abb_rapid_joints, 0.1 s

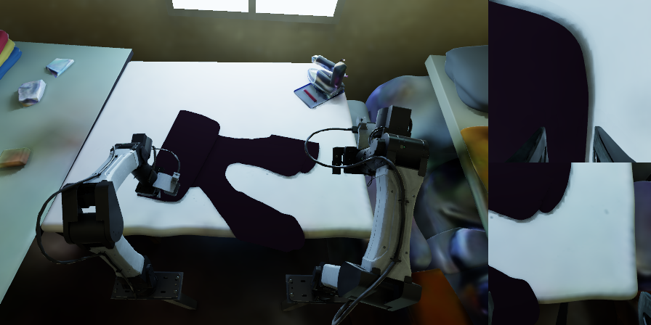R joints -14 78 98 -84 -6 -10, 275 -320 299, 45 0 -89, -3 -100 -1, 98. L joints 4 99 67 -58 6 105, 301 276 55, 1 -10 -99, -98 18 -2, 33. Camera -107 -39 917, 52 2 -85, 2 -100 0
T_ROB_R: MoveAbsJ [-13.9,77.8,98.0,-84.2,-5.8,-10.4], vmax, fine, tool0;
T_ROB_R: g_MoveTo 98.2;
T_ROB_L: MoveAbsJ [4.0,99.0,66.7,-57.7,5.7,104.8], vmax, fine, tool0;
T_ROB_L: g_MoveTo 32.9;

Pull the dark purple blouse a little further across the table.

T_ROB_L: MoveAbsJ [3.1,98.4,69.4,-58.4,10.9,91.0], vmax, fine, tool0;
T_ROB_L: g_MoveTo 33.3;
